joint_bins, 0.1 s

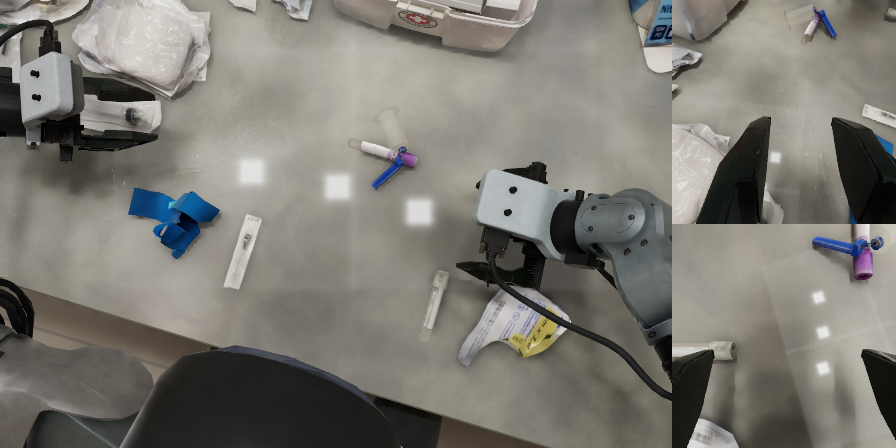R joints -69 -71 67 -5 41 16 59, 243 -105 70, -11 59 -80, 99 3 -11, 81. L joints -43 98 -75 20 -83 -34 -71, 237 244 111, 33 -82 -48, -92 -39 4, 35. Camera 155 4 714, 7 5 -100, 31 -95 -2

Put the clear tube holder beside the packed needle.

114 151 120 136 146 175 102 255 128 128 128 128 128 128 128 110
